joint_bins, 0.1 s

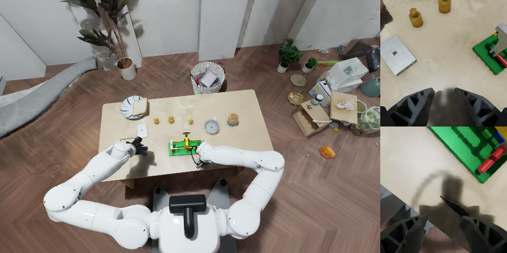R joints -10 -46 -16 -112 128 56 -53, 345 -119 59, 8 -1 -100, 69 -72 7, 43. L joints -38 -19 62 -111 -92 29 1, 441 257 135, 44 -29 -85, -55 -84 0, 25. Camera 1 -6 1289, 44 -2 -90, -5 -100 0

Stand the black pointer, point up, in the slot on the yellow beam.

146 116 106 132 124 128 147 142 128 128 128 128 128 128 128 83
